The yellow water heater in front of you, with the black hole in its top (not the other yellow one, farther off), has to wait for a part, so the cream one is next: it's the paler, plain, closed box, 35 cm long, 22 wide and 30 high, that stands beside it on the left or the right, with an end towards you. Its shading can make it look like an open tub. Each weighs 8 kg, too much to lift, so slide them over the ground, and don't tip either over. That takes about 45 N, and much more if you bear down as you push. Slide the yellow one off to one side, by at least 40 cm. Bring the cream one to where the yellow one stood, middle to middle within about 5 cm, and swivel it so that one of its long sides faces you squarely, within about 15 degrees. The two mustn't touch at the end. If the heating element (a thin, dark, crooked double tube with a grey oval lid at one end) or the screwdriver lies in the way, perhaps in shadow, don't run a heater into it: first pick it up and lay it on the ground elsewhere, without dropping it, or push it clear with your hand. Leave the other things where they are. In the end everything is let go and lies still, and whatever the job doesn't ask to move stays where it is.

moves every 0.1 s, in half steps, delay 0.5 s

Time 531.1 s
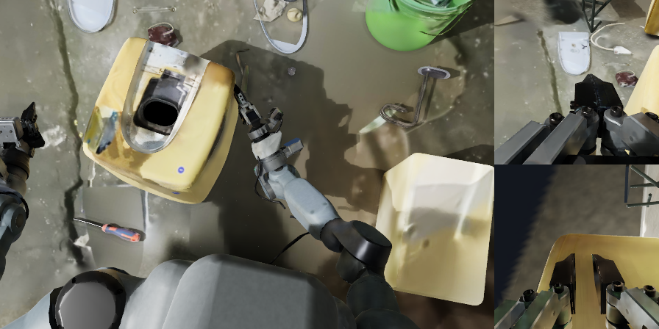C578 R490787367453463580482593532015e561753251 L380752341498542591600500502000e371680192

R433462490504484505500
R434462488504484505500
R433462490503484503500
R433462490503484503500
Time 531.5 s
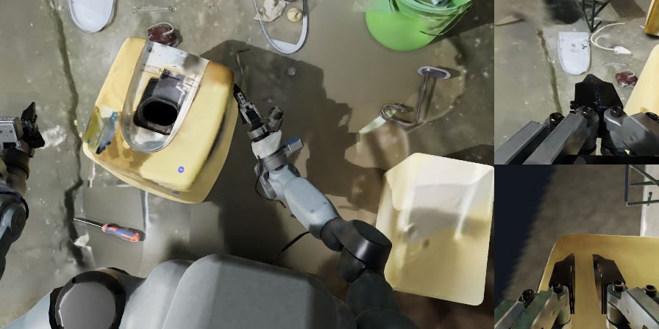C578 R490787367453463580481593531016e561753251 L380752341498542591600500502000e371680192

R500500500500500500500
R500500500500500500500
R499496490
R499498490
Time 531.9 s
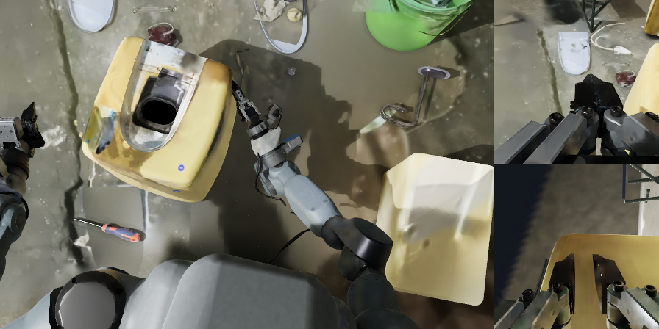C578 R489787369451465580481594529016e562752252 L380752341498542591600500502000e371680192

R498500494e503502497
hold
hold
R502506506499502498500
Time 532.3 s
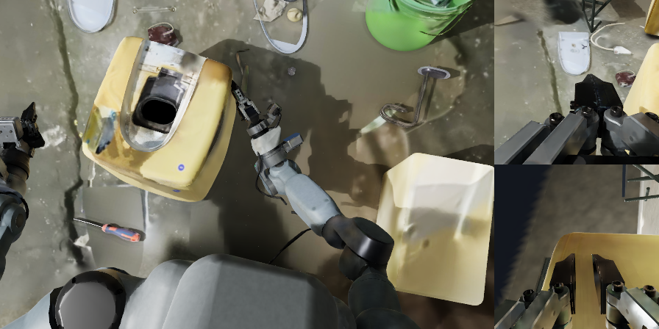C578 R489786368450465579481594529015e562752252 L380752341498542591600500502000e371680192

R506514513498504499500
R483498507500498500500
R460480499503494503500
R455474494505492503500
R450470492505490503500
